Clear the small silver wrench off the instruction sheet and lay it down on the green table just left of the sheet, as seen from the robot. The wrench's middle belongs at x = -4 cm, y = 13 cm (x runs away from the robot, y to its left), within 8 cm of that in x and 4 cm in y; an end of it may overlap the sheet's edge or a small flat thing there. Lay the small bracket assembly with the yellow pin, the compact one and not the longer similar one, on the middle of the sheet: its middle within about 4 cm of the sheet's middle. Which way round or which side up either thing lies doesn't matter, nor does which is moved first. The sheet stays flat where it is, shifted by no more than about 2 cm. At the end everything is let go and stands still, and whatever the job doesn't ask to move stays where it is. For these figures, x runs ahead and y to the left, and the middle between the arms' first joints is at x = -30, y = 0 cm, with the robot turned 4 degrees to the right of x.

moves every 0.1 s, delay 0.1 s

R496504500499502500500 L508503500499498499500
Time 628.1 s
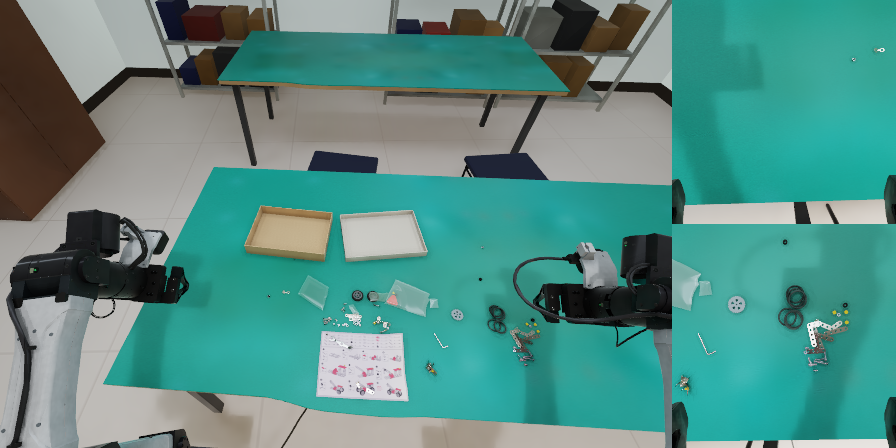C549 R613643324504588547600499494099 L411643336505588547600499492098

R491508499498503501500 L515507500498495499500
R485514498496505502500 L526512500496491498500
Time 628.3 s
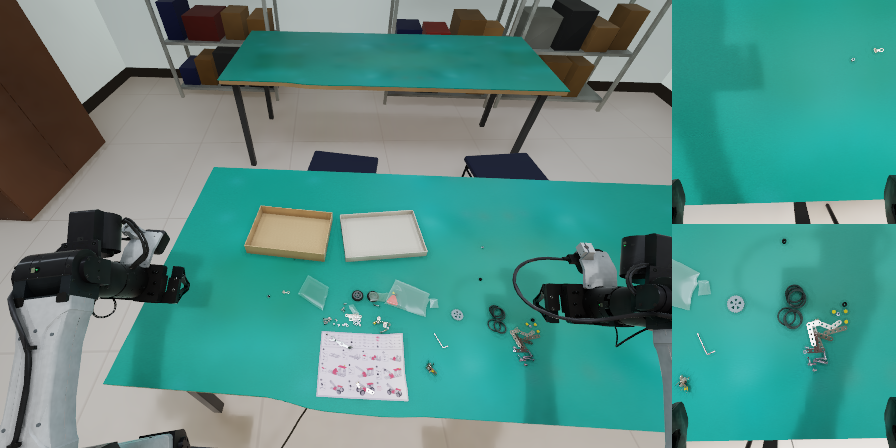C549 R613644324504589546600499494099 L412643336505588547600499492098

R481515497496508502500 L531515498496487497500
R480515496497510502500 L532515498496483497500
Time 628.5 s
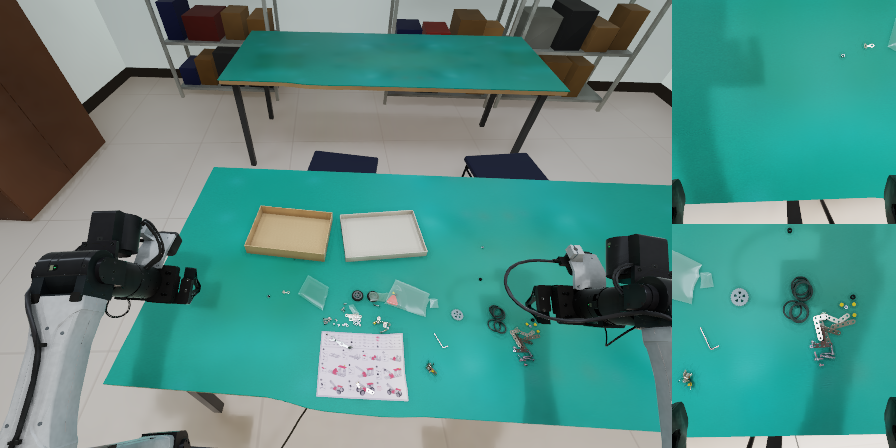C549 R610647324504590543600499493099 L418646336506590544600497493098

R481514496497512502500 L531515498496480497500
R483514496497513502500 L529514499496479497500
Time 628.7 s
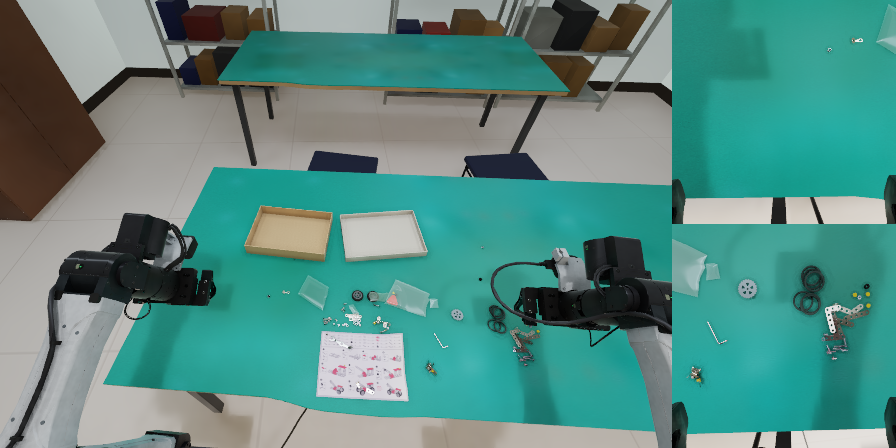C549 R605650324503592540600500491099 L425649335505591541600496497098

R483514497497513502500 L529516500496478497500
R483516497497513502494 L528520501494478498494
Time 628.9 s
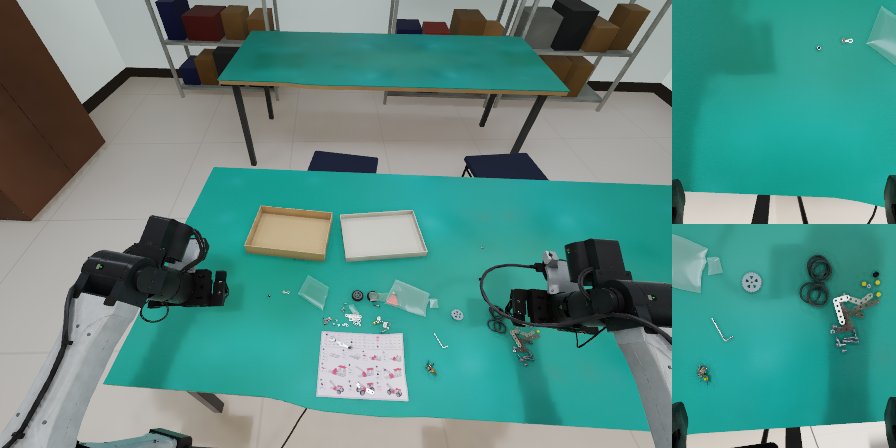C549 R602653323504593537599501487099 L432650335504591540600494503098

R483516497497513502494 L529521500494478498493
R483517498496514502490 L529520500494478498489
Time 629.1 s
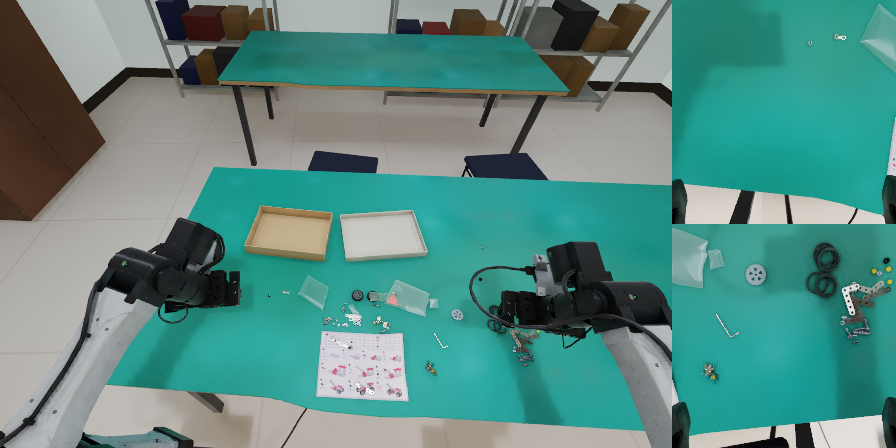C549 R598656323505594534598501483095 L438653335502593537599493511095

R483517498496514502493 L529519499495478498493
R483519498496514502490 L529519499495478498490
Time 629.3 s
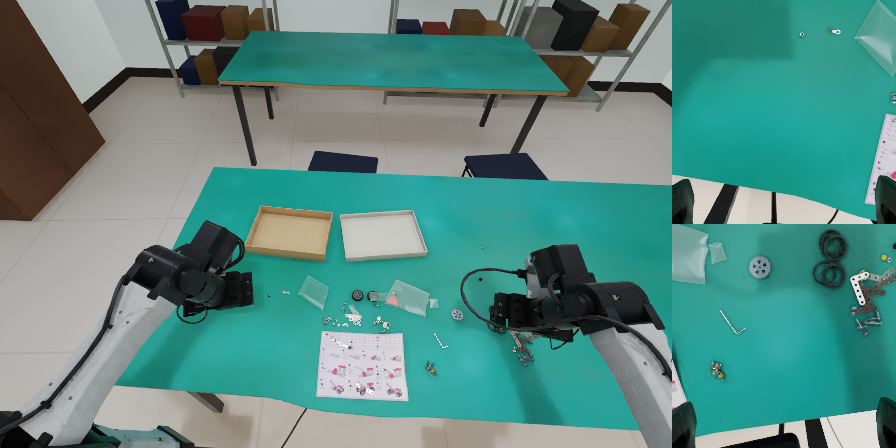C549 R595659322505595532598502478088 L444657334501594534598493518088

R484522498495513501493 L529518500495479498493
R484522499495513501490 L530517500495479498490
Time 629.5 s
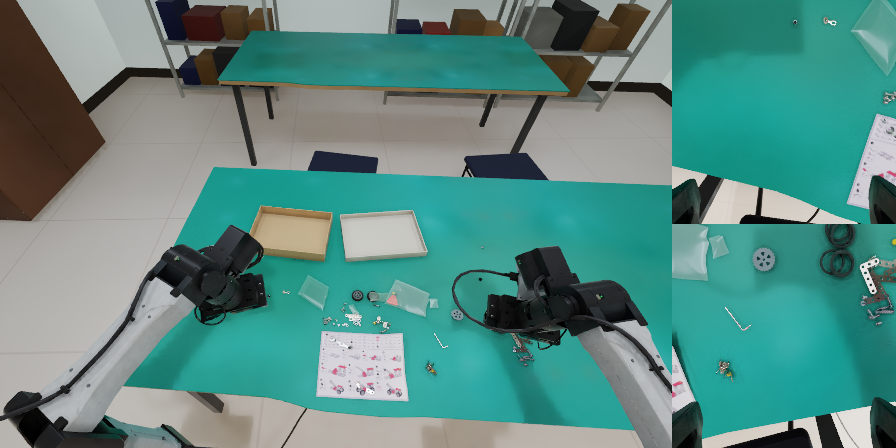C549 R592662322506595529596502473082 L450660334499595531596493526082

R483521499495513501494 L531515501496480498493
R483521499494513501491 L531514501496480498490
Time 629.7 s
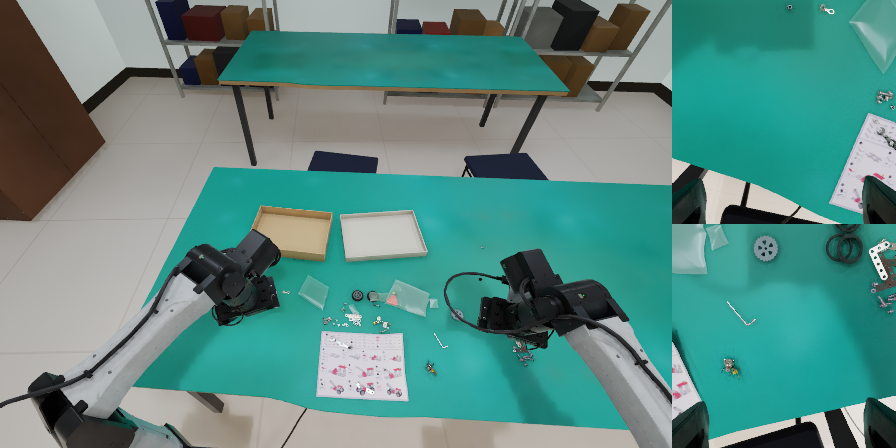C549 R588666322506596526595502469076 L456664334498596527594493534075

R483522499494513501493 L530515500496480498493
R484523498494513501490 L530516500496481498490
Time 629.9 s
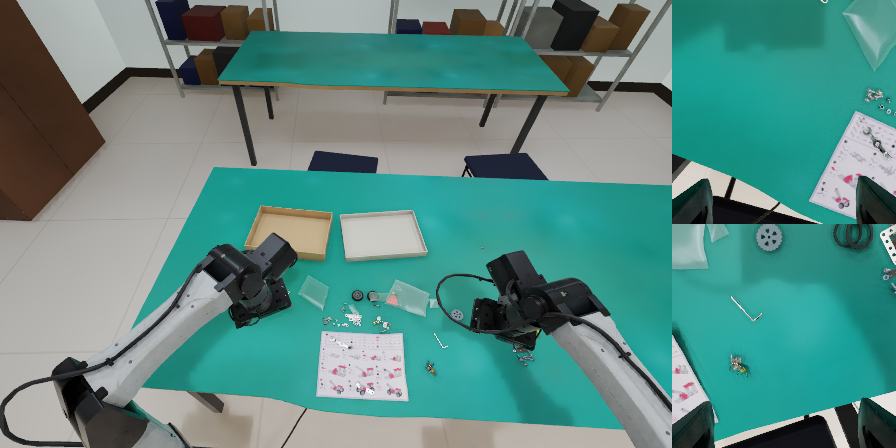C549 R585669322507597523593502464070 L462667333497597525591492541069

R484523497494513501493 L531517499495481498493
R484523497495512501490 L532517498495482498490
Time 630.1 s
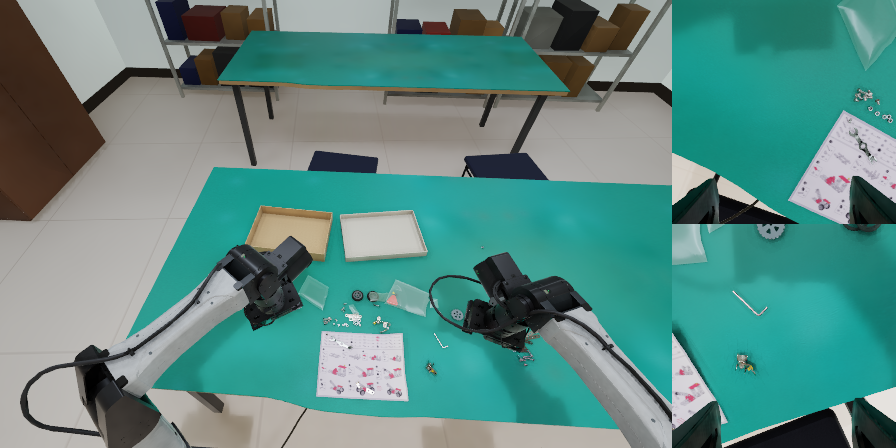C549 R582673322507598519592502460064 L468670334497597523587492548063

R484523497495512501493 L533518498494482498493
R484524497494512502491 L533519496493482498490
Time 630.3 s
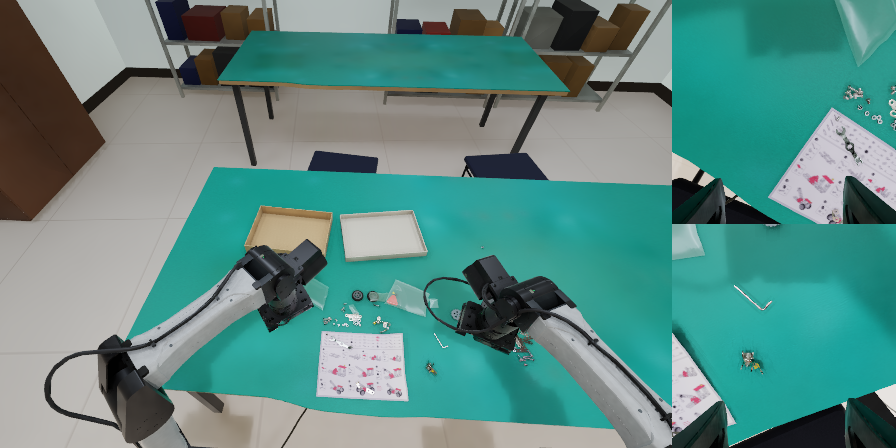C549 R579676321507598516589501455058 L474673334496598521584492554057

R484524497494512502494 L533520496493482497493
R483525497493511502490 L532521495492482498489
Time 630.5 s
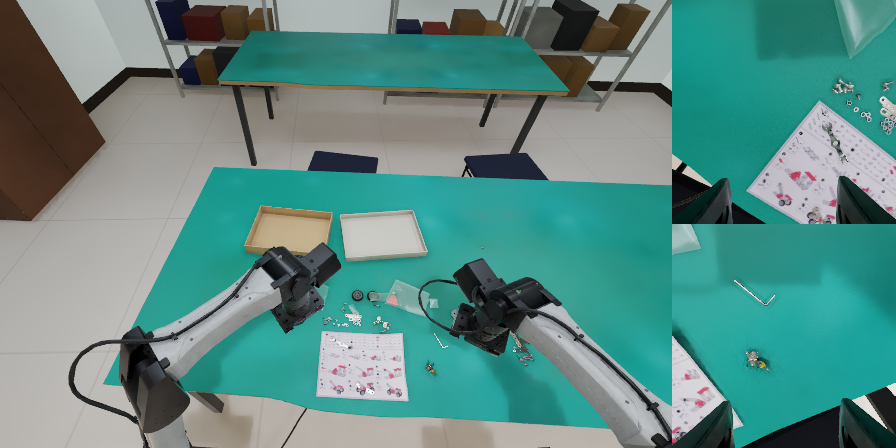C549 R577680321507599513587501451052 L480676334496598518579492560051

R483526495493511502493 L531522494492482498493
R483527495493511502490 L531523494492483498490
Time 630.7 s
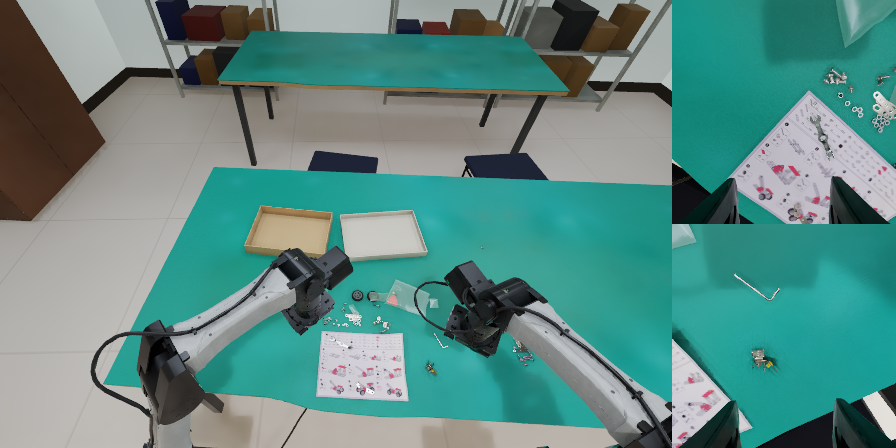C549 R574684322507599510585500447046 L486680334497599515575492566044

R484527494493511502493 L530525493492483498493
R485527495493511502493 L529526493492483498493
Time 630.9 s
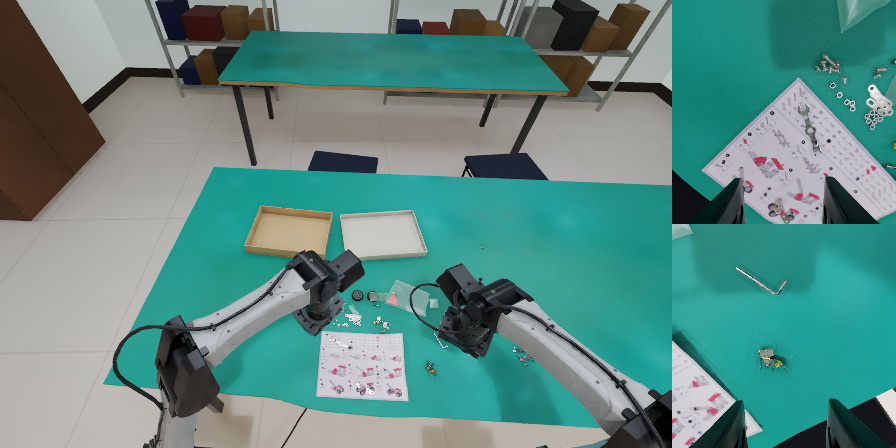C549 R571688322506600508582500443040 L491684333497599512570493572038

R486527495493510503500 L529527494492483498500
R487528495493510503500 L528529494491483498500
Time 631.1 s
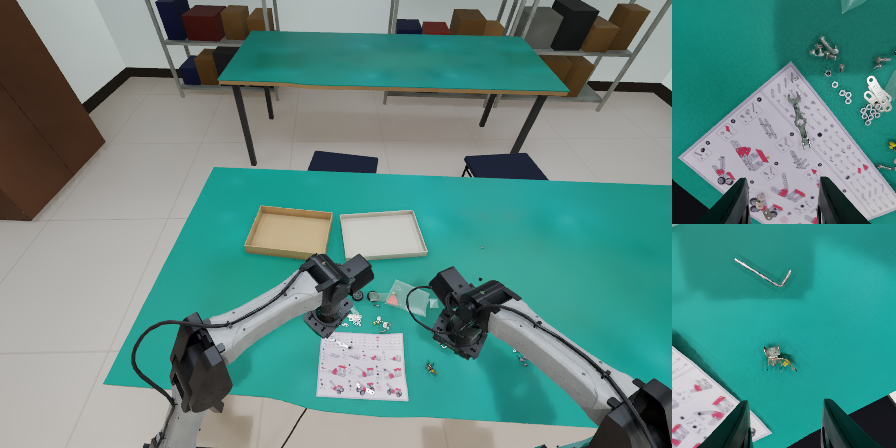C549 R569692322505600505579499439036 L497688333498600510564494576034

R488529495492510502500 L527530494491484498500
R491520495494508501500 L517521494493488499500
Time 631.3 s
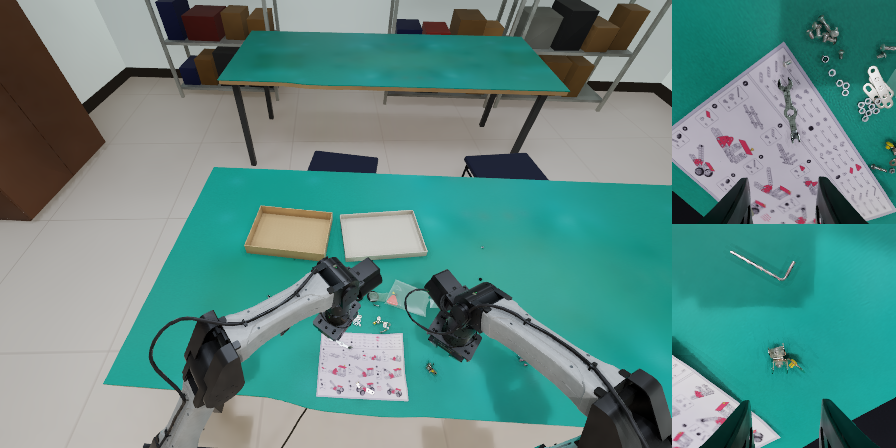C549 R567697321503600501576498435035 L503694333500600506557495582034

R493519495495505501500 L512521493494491500500
R495517494497504501500 L510520493495493501500
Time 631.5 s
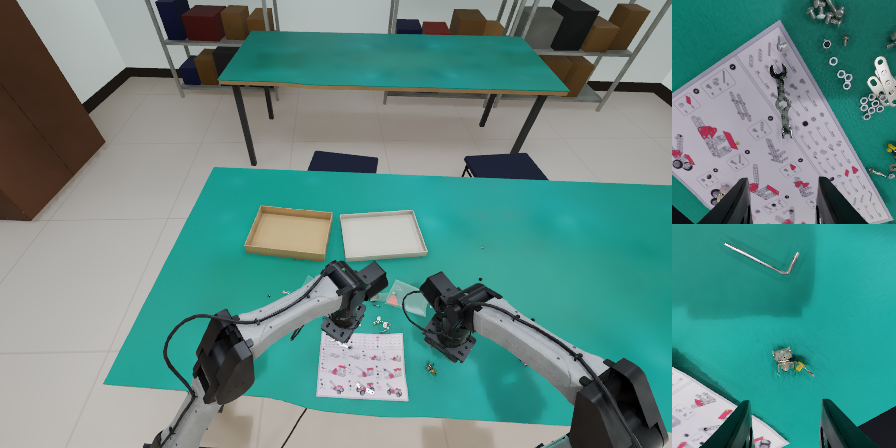C549 R566700322502600499574498433035 L505697332500600504554496584034

R496519494497503500500 L511522494496495501500
R497515494497502499500 L507519494496496502500
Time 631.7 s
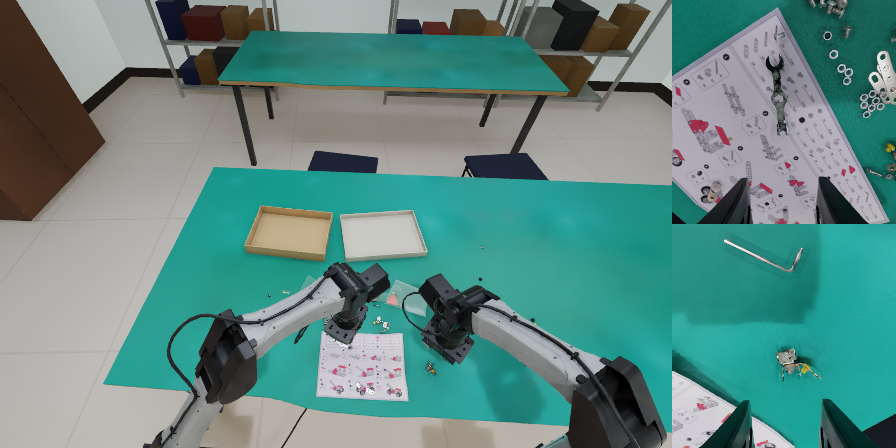C549 R565703321501600499573499431035 L508700332501600504551496586034

R497513495497501499500 L503517494496497502500
R499511495 L500515495496498503500
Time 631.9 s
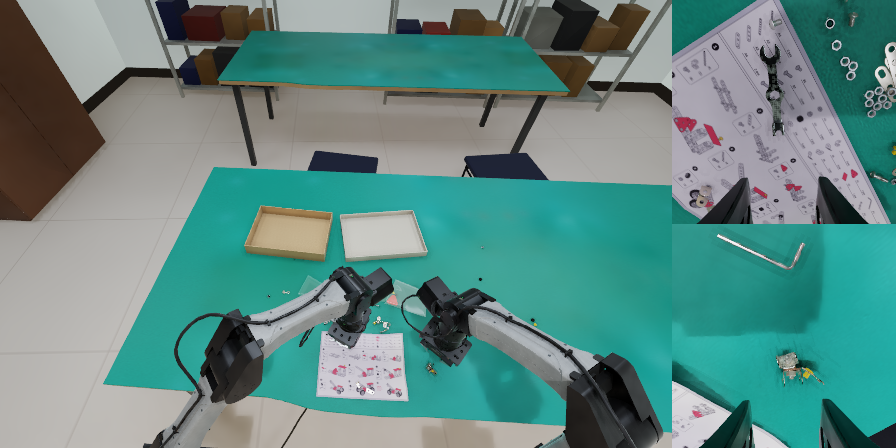C549 R564704321501600499573499431035 L509702332502600504551496586034

R500512494497501499500 L498516494496498503500
R500511493497500498500 L497519493496499504500
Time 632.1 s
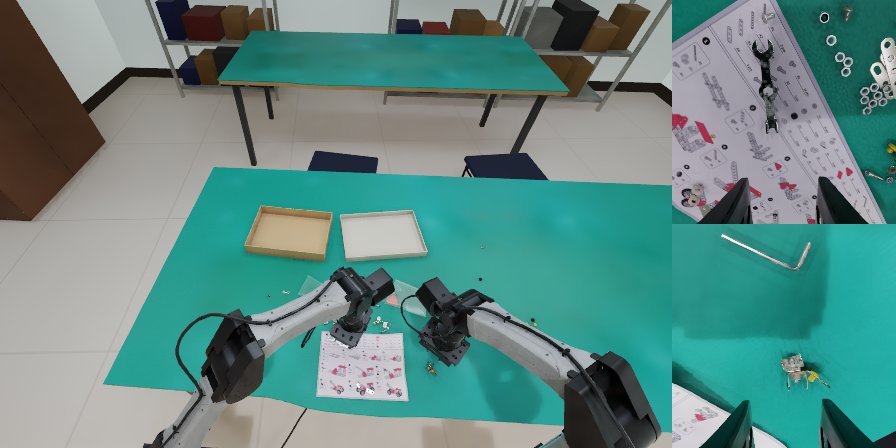C549 R564705322501600499572499431035 L510702332503600504550495586034

R500510494497500498500 L496518492496499504500
R500510494497500498500 L495518491495499504500
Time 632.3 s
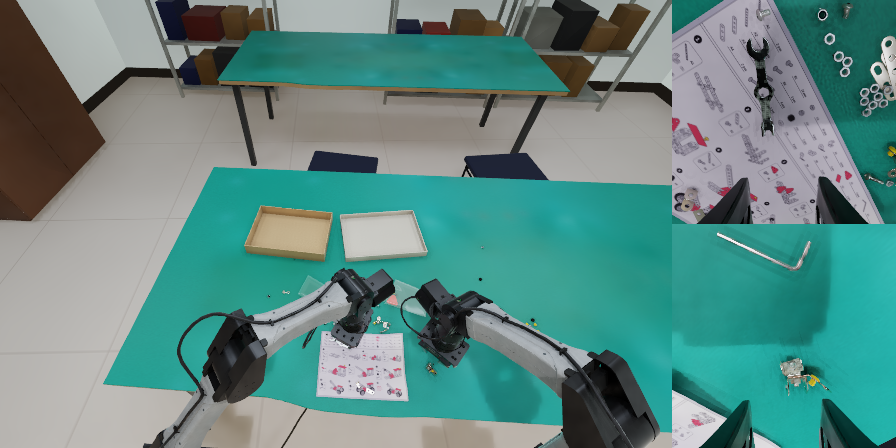C549 R564707322501600499572499431035 L511704333503600504550494586034

R502510494497500498500 L494519491495499505500
R502510493496501498500 L494519491495499505500
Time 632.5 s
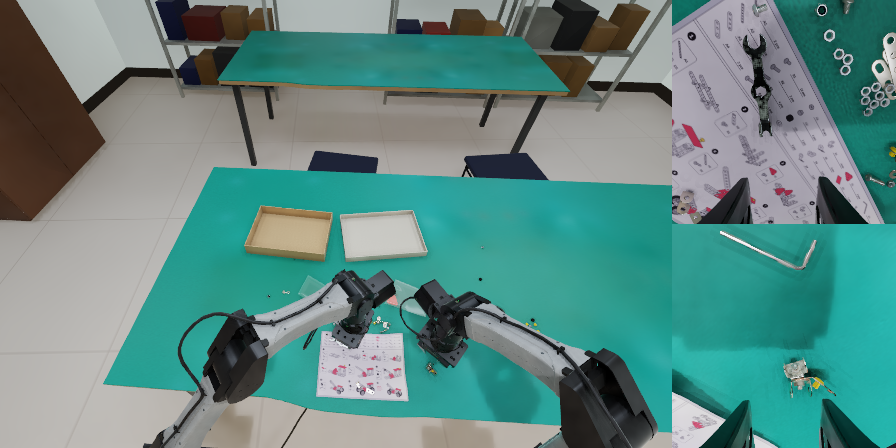C549 R563707322500600500573500431035 L511705333504600505550494586034

R502507493496500498500 L493516491495499505500
R502505493496500498500 L493514491495499505500
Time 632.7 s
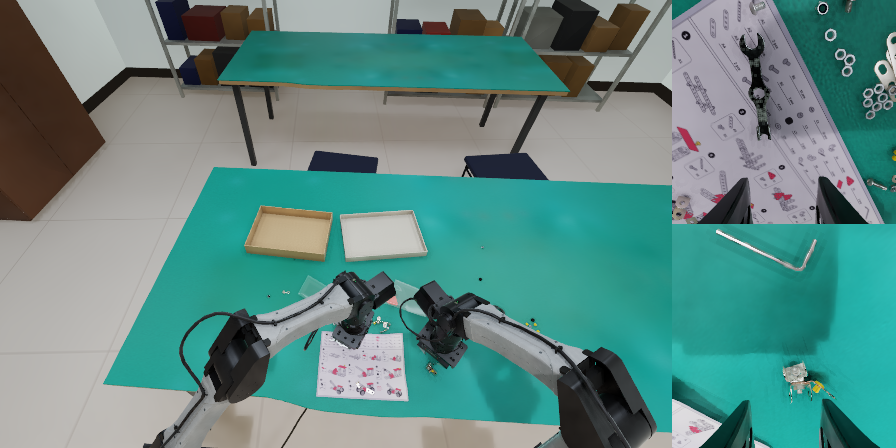C549 R563708322500600500572499431035 L512706333504600505550494586034

R502504493497500498500 L492511491495499505500
R502504493497500498500 L492511491495499505500
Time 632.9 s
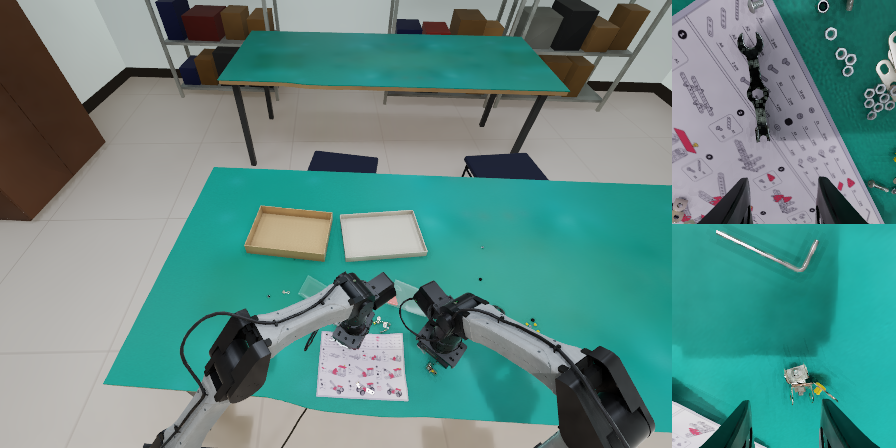C549 R563709322500600499572499431035 L512707333504600505550494586034

R502504493497500498500 L491510491495499505500
R502503493497500498500 L491510491495499505500
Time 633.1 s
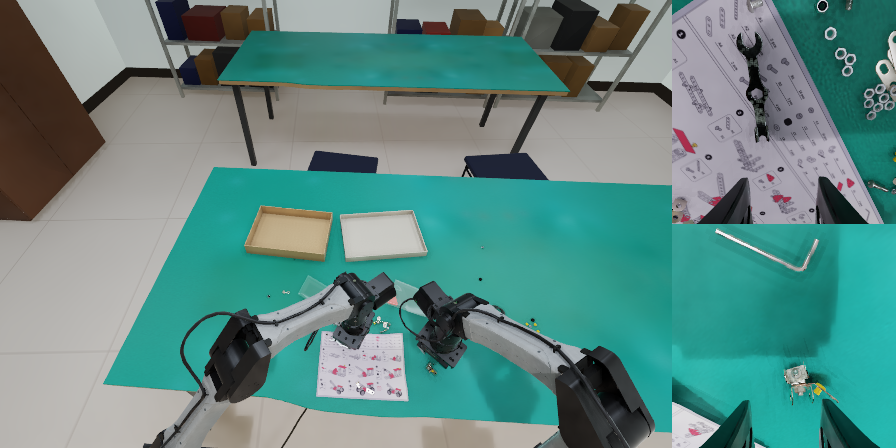C549 R563709322501600499572499431035 L512707333504600505550494586034

R503502494497501499500 L491509491495499505500
R503501495 L493506492496499504500
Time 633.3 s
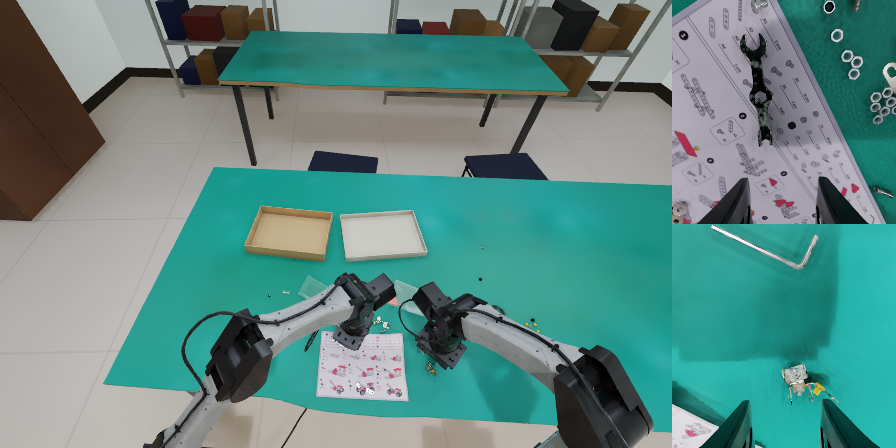C549 R563709321501600499573498431035 L511708332502600503550496587034

R503501496 L495502494497500503500
R502500497 L497500496
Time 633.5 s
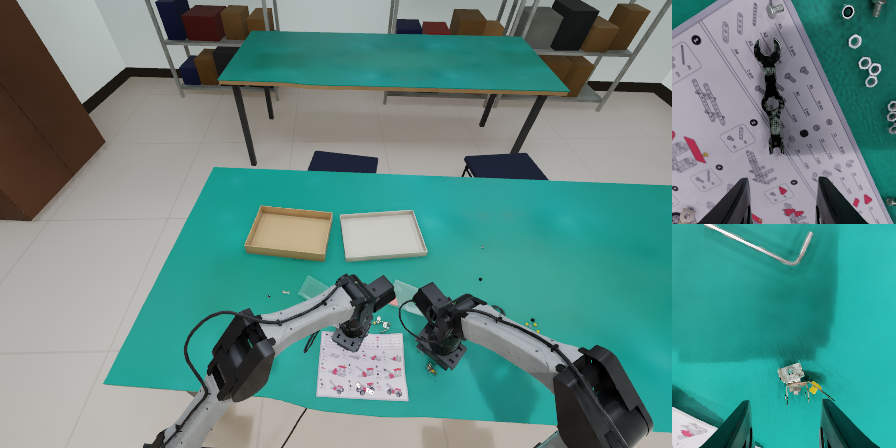C549 R563710321501600498572497431035 L510710331500600501549499587034

R501500498 L498499499
hold
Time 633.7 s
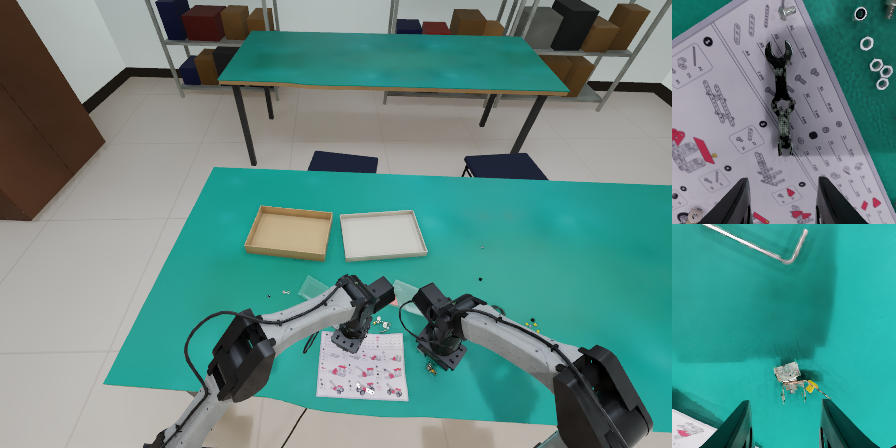C549 R564710320501600497572497431035 L510710330499600500549500587034

hold
L501499502
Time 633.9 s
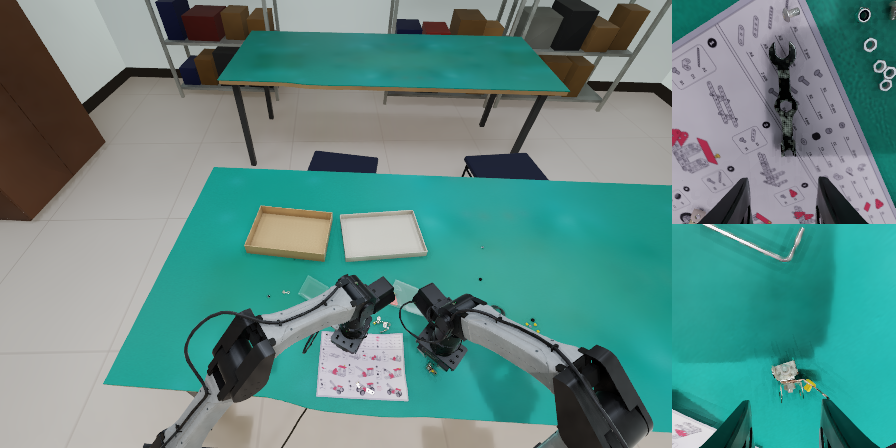C549 R564710320502600496572496431035 L509710330499600500549501587033

L501499502
L502499502
L502499501
L502499501
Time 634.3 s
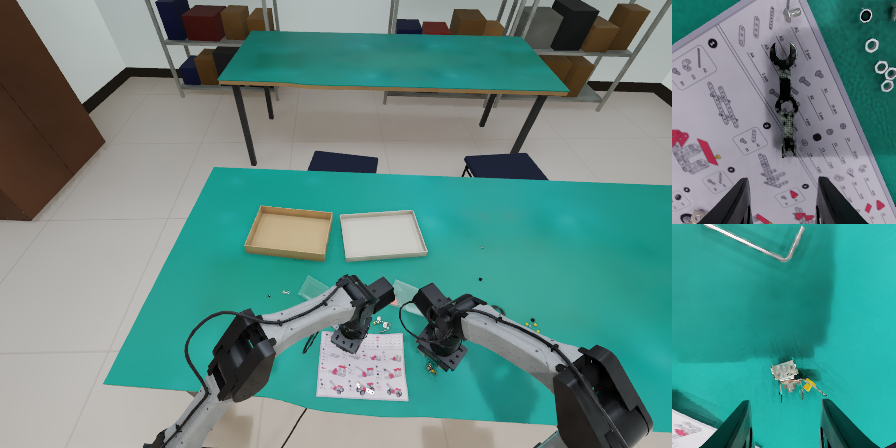C549 R564710320501600496572496431035 L509710330498600500549501587033

L502498502
L501498502
L501498501
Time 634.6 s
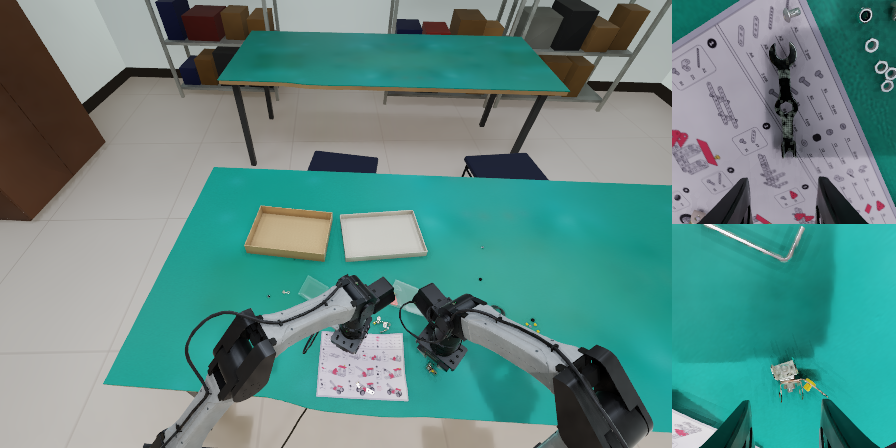C549 R564710320501600496572496431035 L509710330498600500549501587033

hold
hold
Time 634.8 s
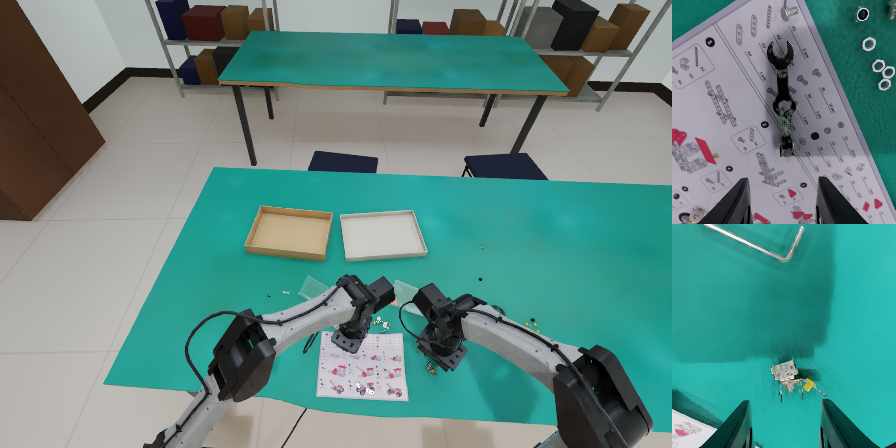C549 R564710320501600496572496431035 L509710330499600500549501587033

R500503501500495500500 L501502501
R500507501500491500500 L501505502501499500500
R500512501500485500500 L502510502501498499494
R499515502501480500500 L501515502501498500494
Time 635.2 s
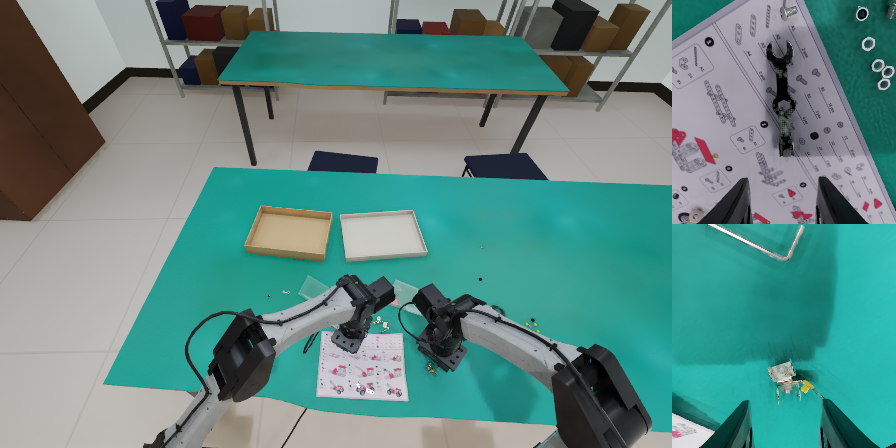C549 R564711319502600495574495433035 L510710331499600500549500587032

R497515504502478501495 L500519501500498500494
R497513506503479501495 L499519500
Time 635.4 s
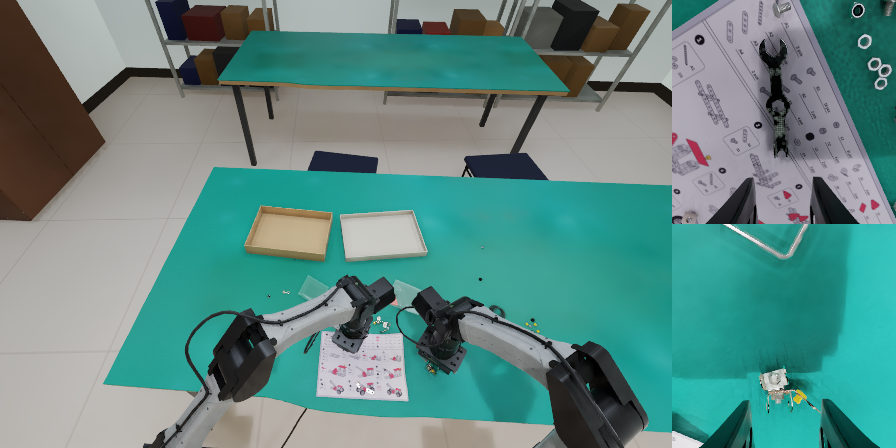C549 R564713318503600494579494439034 L510711331500600501549500587028

R496509507503483502500 L499516500
R496508507503487502500 L499514500500497501500
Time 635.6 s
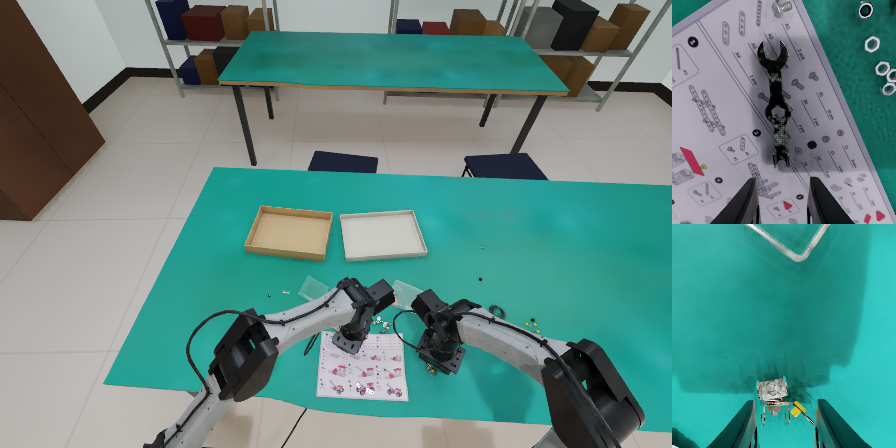C549 R565715318503600494584494447030 L510713331500600500549500587026

R497508507503489501500 L499514500
R497507506503492501500 L499514499
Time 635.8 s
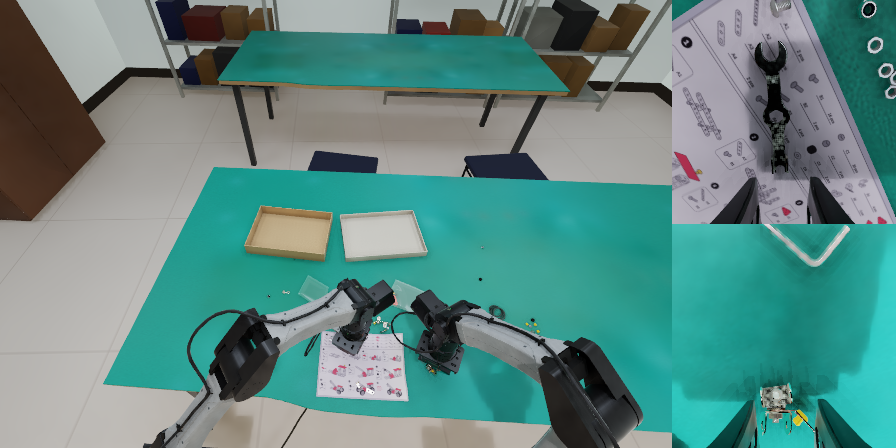C549 R565716318503600494587494451030 L510714331500600501549499587026

R497507506503494501500 L498514499
R497507506503496501500 L498514499
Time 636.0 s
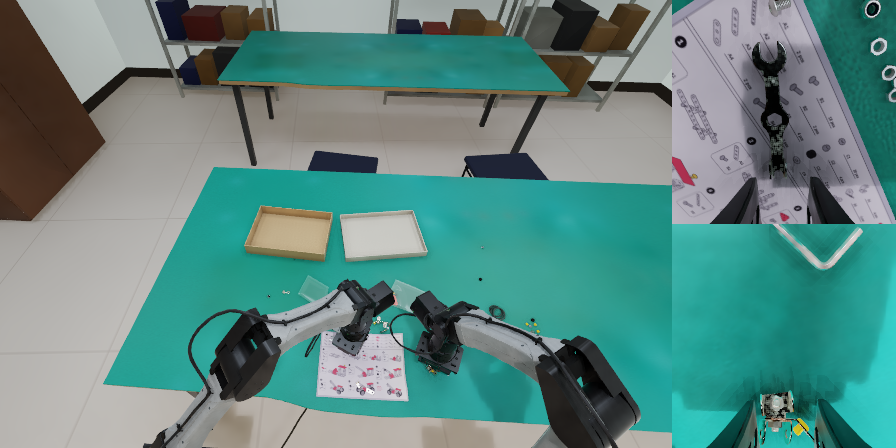C549 R565718318503600494588495453030 L510715331500600501548499588026

R497505506503496501500 L497511499
R498503505502497501500 L497509499
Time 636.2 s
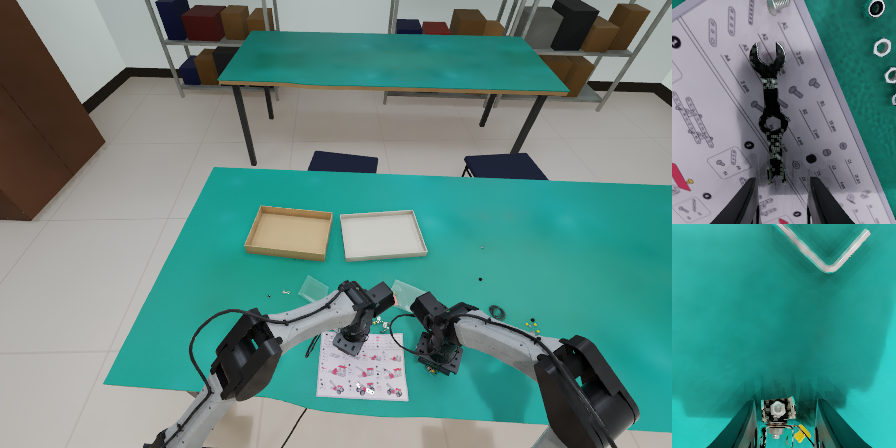C549 R565719319503600495589495454030 L511716331500600501548499588026

R498501505503497501500 L497508499
R498501505502497501500 L497507499
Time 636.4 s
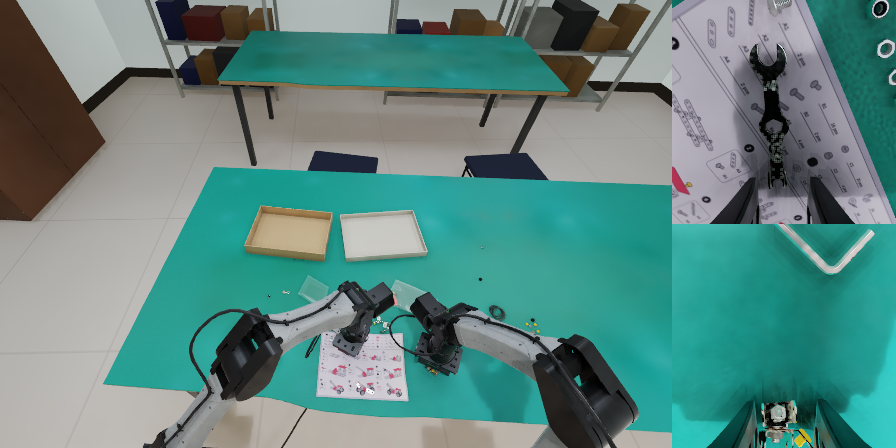C549 R565719319503600495589495454030 L511717331500600501548499588026

R497501505502497501500 L497507499
R498501505502497501500 L497507498
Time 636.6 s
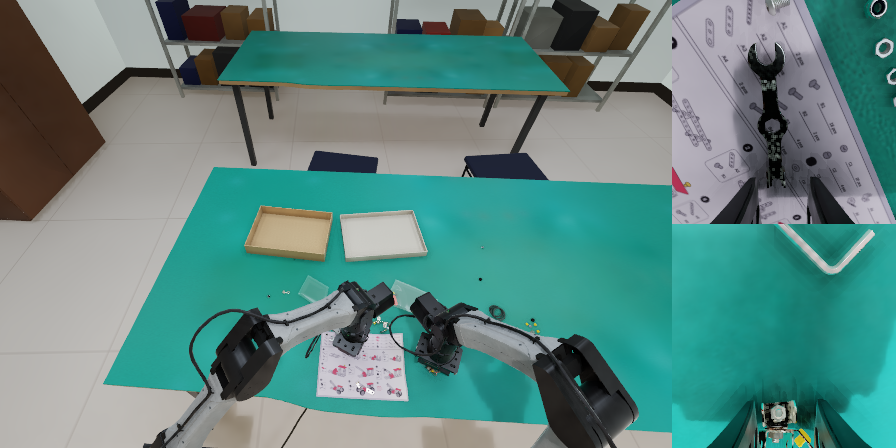C549 R565719319503600495589495455030 L511717331500600501548499588026

R497501505503497501500 L497506499
R498501505502498501500 L498504500
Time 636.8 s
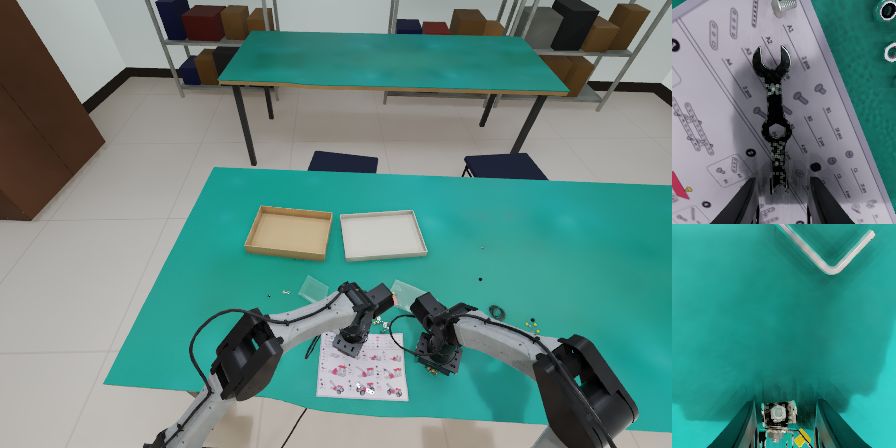C549 R565719319503600495589495455030 L510718331499600500548500588026

R498501505502498501500
R498501504
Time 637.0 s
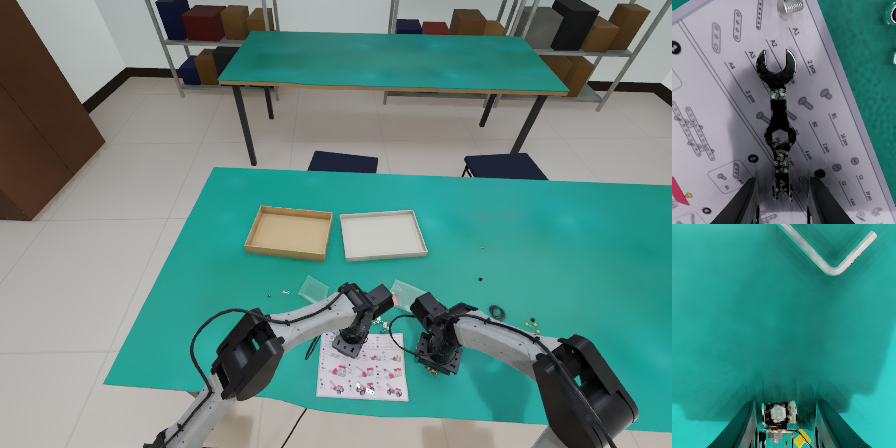C549 R565719319503600495590495456030 L510718331499600500547500588026

R498501503
R498501503
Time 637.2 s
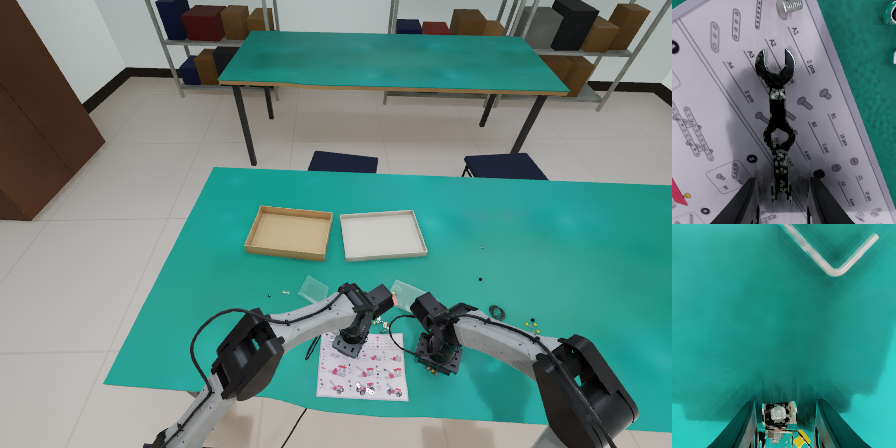C549 R565719319503600495590495457030 L510718331499600500547500588026

R498501503
R498501503
